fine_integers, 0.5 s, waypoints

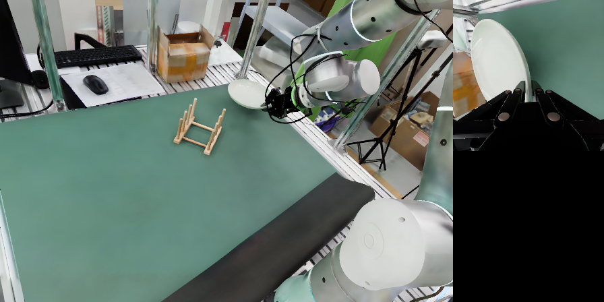R 630 -366 73, 66 2 -75, -75 -3 -66, 7. Camera 32 416 718, 49 -53 -69, -55 -81 23
63046,-36565,7332,-18347,17553,-6710,702

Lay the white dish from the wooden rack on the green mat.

63469,-36555,2981,-18241,17637,-6728,0
